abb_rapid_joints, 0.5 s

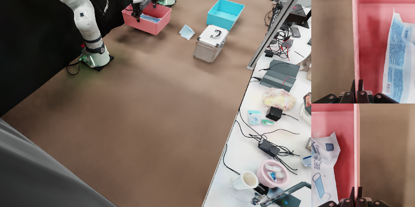R joints 45 -22 33 -159 23 144 56, 96 -144 170, -1 10 -100, 3 -99 -10, 4. L joints -38 -13 -40 -149 -15 143 -67, 98 90 177, 0 -8 -100, 0 -100 8, 4. Camera 847 -1152 867, -29 49 -82, 86 52 1
T_ROB_R: MoveAbsJ [45.1,-21.6,32.7,-158.7,22.8,143.5,56.4], vmax, fine, tool0;
T_ROB_R: g_MoveTo 4.3;
T_ROB_L: MoveAbsJ [-38.4,-13.1,-40.4,-149.1,-14.8,142.8,-66.6], vmax, fine, tool0;
T_ROB_L: g_MoveTo 4.3;

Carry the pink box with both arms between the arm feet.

T_ROB_R: MoveAbsJ [44.8,-22.0,33.3,-157.8,22.1,142.4,58.8], vmax, fine, tool0;
T_ROB_R: g_MoveTo 0.0;
T_ROB_L: MoveAbsJ [-38.5,-14.6,-40.8,-150.3,-16.5,142.8,-65.8], vmax, fine, tool0;
T_ROB_L: g_MoveTo 0.0;
